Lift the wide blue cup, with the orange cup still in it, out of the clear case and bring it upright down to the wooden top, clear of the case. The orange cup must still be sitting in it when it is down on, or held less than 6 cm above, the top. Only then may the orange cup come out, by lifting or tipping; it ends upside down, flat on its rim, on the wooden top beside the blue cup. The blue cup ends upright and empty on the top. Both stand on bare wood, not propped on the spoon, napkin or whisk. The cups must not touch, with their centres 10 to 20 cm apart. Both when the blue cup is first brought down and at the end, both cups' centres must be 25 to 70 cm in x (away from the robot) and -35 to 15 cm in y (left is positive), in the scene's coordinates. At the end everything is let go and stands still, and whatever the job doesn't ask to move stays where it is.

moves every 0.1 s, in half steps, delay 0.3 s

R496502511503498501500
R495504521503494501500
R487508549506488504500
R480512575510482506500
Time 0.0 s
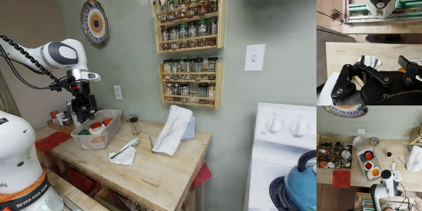C521 R413572398507594467416524549088e363470316

R480510571508482507500
R478510581509480509493
R476508590510478511493
R475510600510476511494
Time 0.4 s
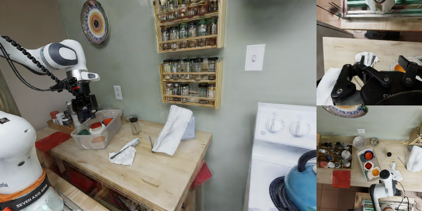C521 R412573404509595471414522546088e364469318

R473510606511476512500
R472512608511476512500
R472512608510474515500
R472514608510474515492
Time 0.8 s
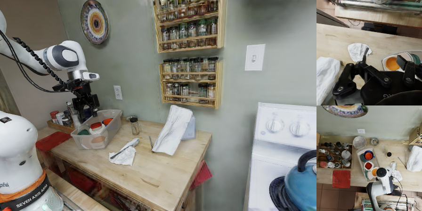C521 R409575415509597478409517537081e368467323

R471514611510474515492
R471514611510474515493
R471514611508472516500
R471514611508472516500
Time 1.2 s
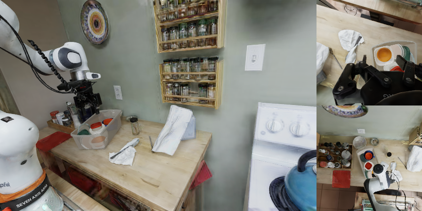C521 R406577429507599485404510526076e373465332

R471514611508472516500
R472514613508472516493
R470514614508472516493
R470514614508472516494
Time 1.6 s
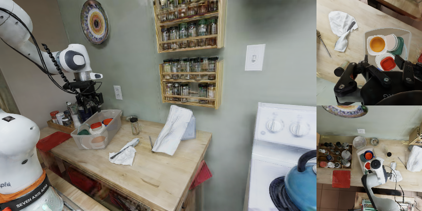C521 R402579443503600491401504514072e377464342

R470518614506474517500
R470522614506474517500
R474522607506476517500
R474534603505480515495
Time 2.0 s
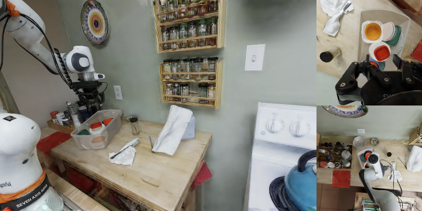C521 R398581458498600496400498500065e382465353

R476540595504484512495
R478542585503486510500
R483532564502490508500
R488528556501494506500
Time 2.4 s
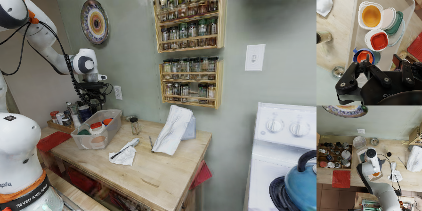C521 R395584470492600498401492489062e386467364

R490524547
R492522542
R492522538
R494520532
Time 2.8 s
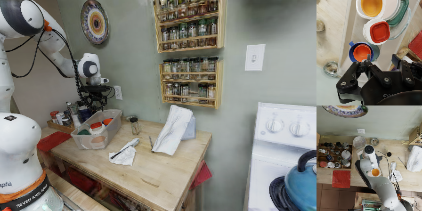C521 R393590478489599498402489486060e389471373

R495516530
R497514529
R498512528
R498514528
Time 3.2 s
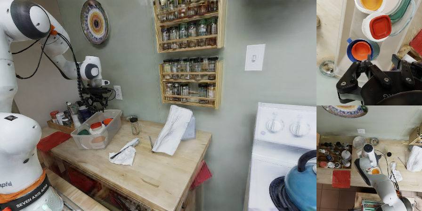C521 R391594481488599498402487485060e390473377

R499510525
R501506520
R502502517
R503500514
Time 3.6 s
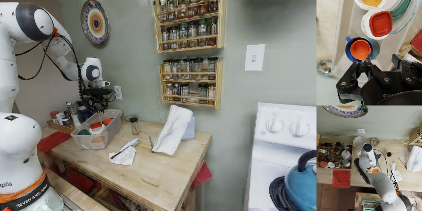C521 R391596483487599498402487485060e391474379

R503498514
R503498514
R503498514
R502498513
R502500513
R501500511
R502500508
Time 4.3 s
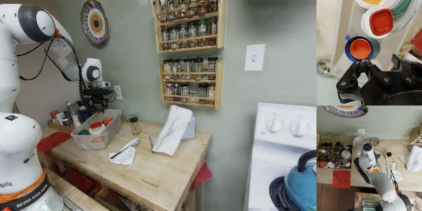C521 R391596484487599498402487485060e391474380

R502500508
R502500508
R502500508
R502500508
R502500508
R501500506
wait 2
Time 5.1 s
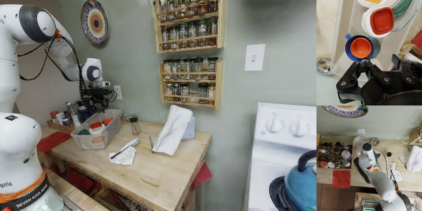C521 R391596485487599499402487484060e391475380

hold
hold
hold
R502506499
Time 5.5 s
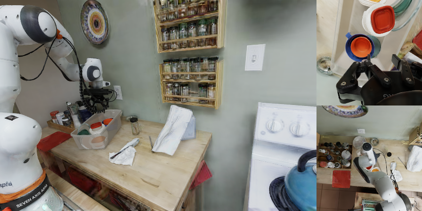C521 R391596486488599499402488484060e391475381

R504512498
R509532495500500500488
R513548495500500500488
R517568494500500500484
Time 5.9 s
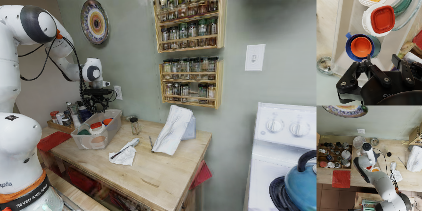C521 R391597486488599499402488485060e391475381

R521580492500500500494
R520582490502500499492
R515578490
R508568489502500499490
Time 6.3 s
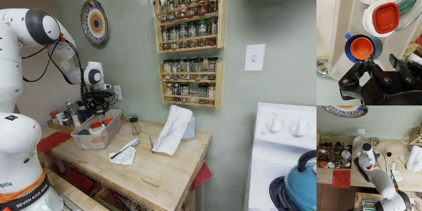C521 R392603486488599498402488485045e392477384

R504558489500498500492
R502544490500500500486
R502532490502500499493
R503520492502500499492
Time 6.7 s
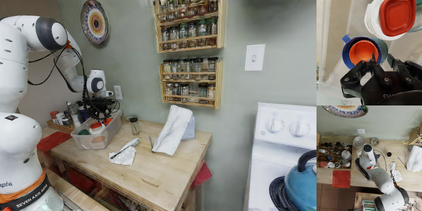C521 R392614486488599498402488485035e394481389

R503512492
R503504492501500497476
R503502492501500497478
R503500492501500497481
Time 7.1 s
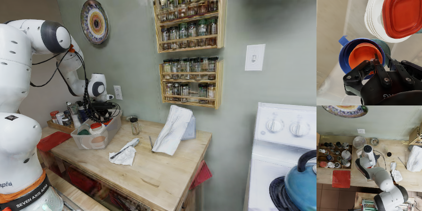C521 R392619485487599498402487485023e395483392

R504502491502500499489
R503506487500500500491
R503508487500500500491
R503508487500500500491
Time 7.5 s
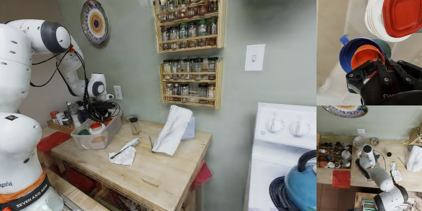C521 R392619486488599499402488485010e395483392

R503508487
R503508487
R503508487
R503508487
R501502488
R501498488499500498491
R501474488500500496491
R501452488501500493491
R499412489502500490491
R499380489500500487492
R502350486499500485492
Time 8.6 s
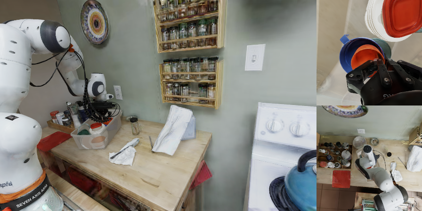C521 R392618486489599499402489485009e395482391

R505334484499500485492
R520346469500508487492
R534364456500514487492
R553406437499524489492
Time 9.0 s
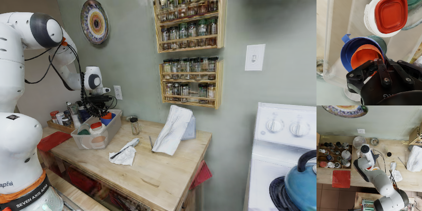C521 R391605487494600500401494484008e392478385

R564442418498530492493
R562468415496530493493
R564480409496532496493
R566484408497534495493
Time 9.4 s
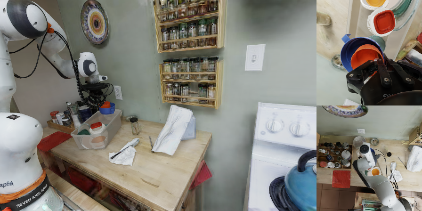C521 R395587484499600502400499492008e388471374

R569484407498536496493
R571484406500536496493
R572484407500538496493
R568484409502538495493
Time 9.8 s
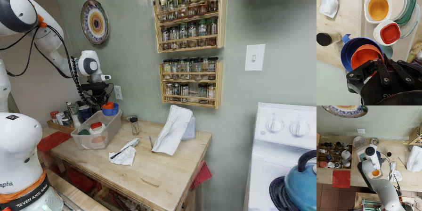C521 R405586474502600500400502508008e388468367

R567484412502538495493
R567484412502536495493
R567486412502536495493
R568486414502536495493
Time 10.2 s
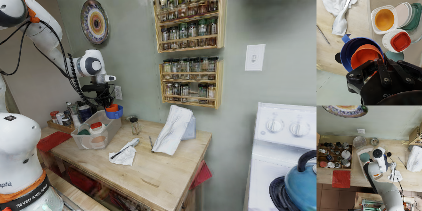C521 R415586462503600498404503527008e387466360

R568486414502538495493
R568488414502538495493
R568488414502538495493
R568488414502538495493
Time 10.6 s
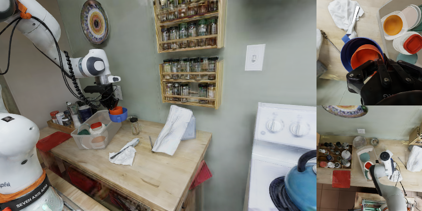C521 R426586451504600497410505544008e386465354

R567488415502536495493
R567488415500536496493
R565488416500536496493
R566488417500538496493
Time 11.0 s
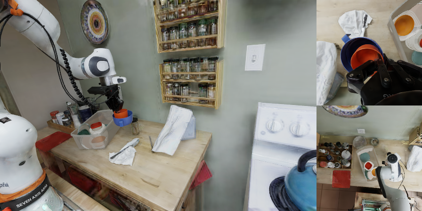C521 R436586440505600495421507561008e386464349

R565494416500538496493
R565498416501538497493
R560500420499536498493
R557518426499534498493
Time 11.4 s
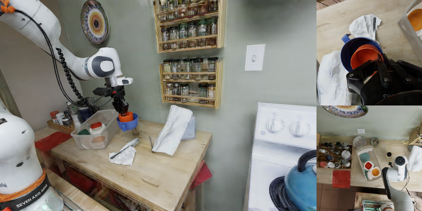C521 R447586429505600493434508574008e385464345

R552534431498534496493
R545544439498532496493
R543560447498530496493
R539572453499530498493
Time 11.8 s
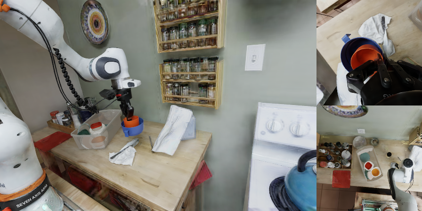C521 R456588419505600492448509585008e386464344

R541580457499528498493
R532564466497522499493
R534564465497520499493
R535558467497518499493
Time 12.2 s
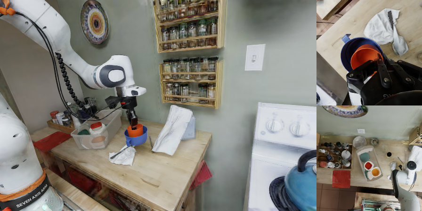C521 R462596411505599491462510592008e390464347

R536556464499518498493
R533548468499514498493
R529540469499512498493
R527530473499508498493
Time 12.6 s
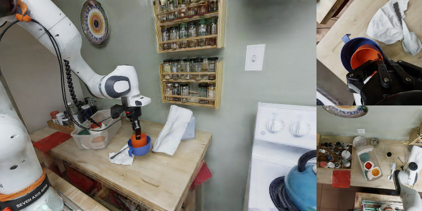C521 R466606406504599489472511595008e396466352

R525522474500506500493
R522516478
R521512480
R520510483500502500493
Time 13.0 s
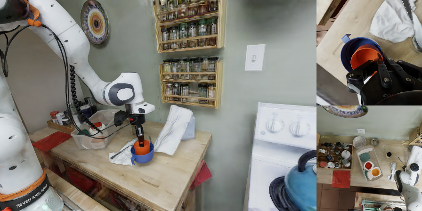C521 R469613403503599489477512597008e400467356

R520508483
R522508482
R521506485
R519502488
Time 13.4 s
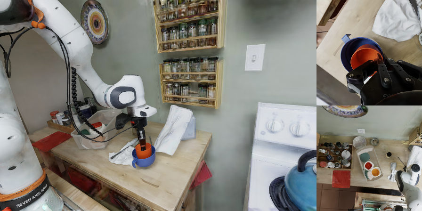C521 R471615400503599488480512597008e402468357

R516500492
R515496495
R515496495
R514496493
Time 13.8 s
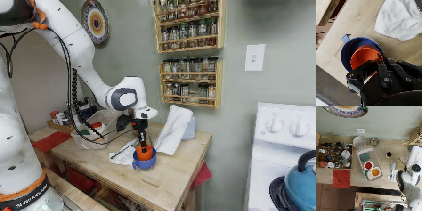C521 R472617399503599488481512597008e404468357

R514496493
R514496493
R512496494
R512496494
R512496494
R512496494
R512496494
R512496494
R509498495
R504500498
hold
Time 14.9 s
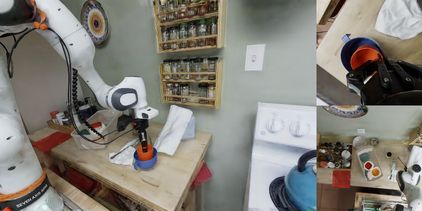C521 R473616399503599489480512597008e404468357

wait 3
R498502501
R498506501
R498516501
R499524503
R502532504
R502536504
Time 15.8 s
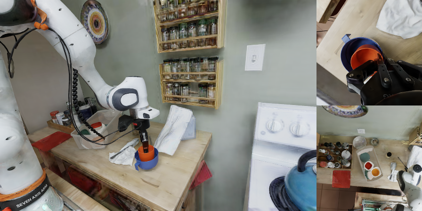C521 R474617398503599488479512597008e404469358

R503532505
R503526505
R503516505
R500510504
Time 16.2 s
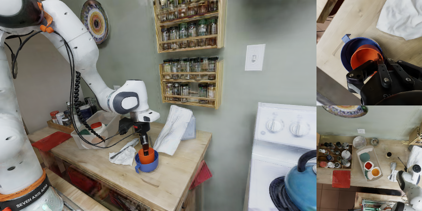C521 R474621398503599488479512597008e407470360

R500504504502502499523
R500504504502502499523
R500504504502502499522
R499504503502502499512
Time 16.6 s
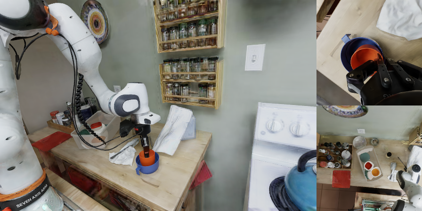C521 R474623398503599488479512597008e409471361

R499504503
R496502502
hold
hold
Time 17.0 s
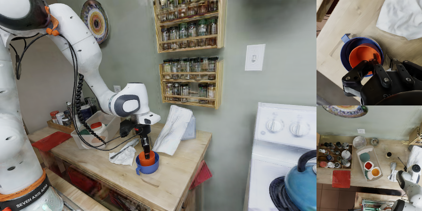C521 R474623398503599488479512597030e409471362

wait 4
R496494500503502501500
R496486500
R496466500507504501500
R496448500510504502500
R495436498511510499506
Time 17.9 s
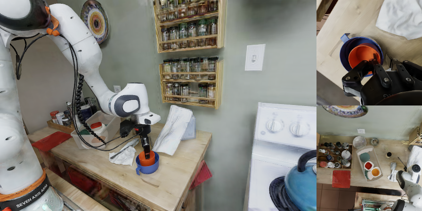C521 R474623399503599489479512597030e409471361

R491430491511516499506
R484444486509528495515
R482458482508540494511
R478472480507548492519
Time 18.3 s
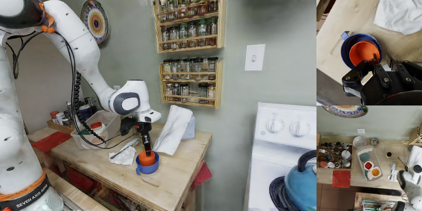C521 R476619400505600492483508598033e407470359

R483480480505550488511
R489484479502552486520
R493486477502552486511
R494486479501554484520
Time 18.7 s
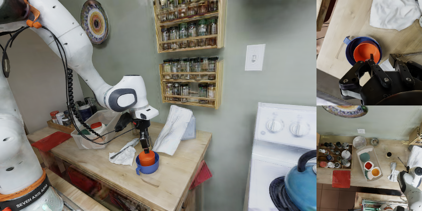C521 R476614398507600495501504600050e402467355

R495486478501554484511
R495486478498554483518
R495486478498552483509
R496486479496552484512
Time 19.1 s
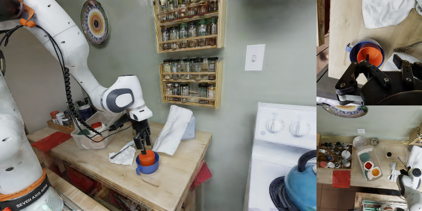C521 R476613396512599493528503596071e401467353

R495488478495554487500
R495488476492554488500
R495490476489554488500
R497488477487554488500
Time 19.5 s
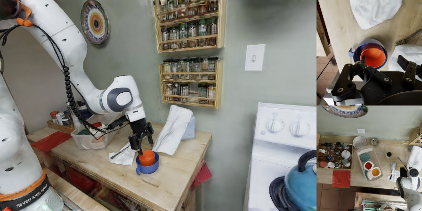C521 R476613394518598488552501585086e400466352

R503488479485554488500
R505488479484554490500
R506492481484554490500
R505496484482554491500
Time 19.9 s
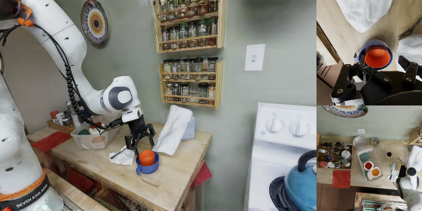C521 R475613392519596480573500568088e400466353

R506500486481554494500
R504502489481550494500
R503502492483548497500
R501502497486538498500
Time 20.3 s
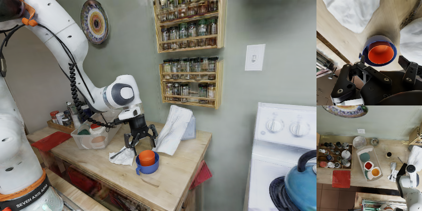C521 R475612388516594470589499546088e400467354

R500500500489528501500
R498498501492518502500
R495498503494510501500
R495496503495506503500
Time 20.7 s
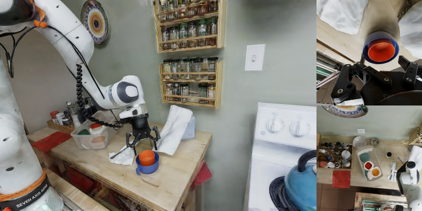C521 R476612386512592461596499527088e403468357

R493496504495504503500
R495494503495504503500
R495494503496504502500
R493494504496504502500
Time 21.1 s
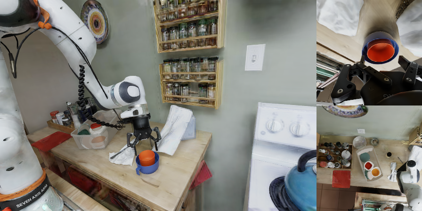C521 R476613386510591460597499522088e405469358

R492496502496504502500
R492496502496504502500
R492496502495504503500
R492496502
R492496502
R493494504
R495494503
R496496504
R496496502
R496498500
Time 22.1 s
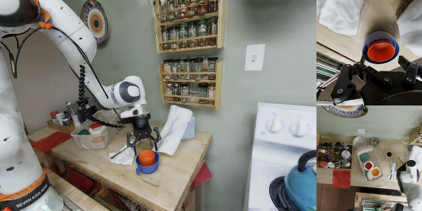C521 R476613386510591459598499522088e405469359

R496498500
R498500501
R498502501
R498510501
R500518500
R502524499
R504528503
R506526504
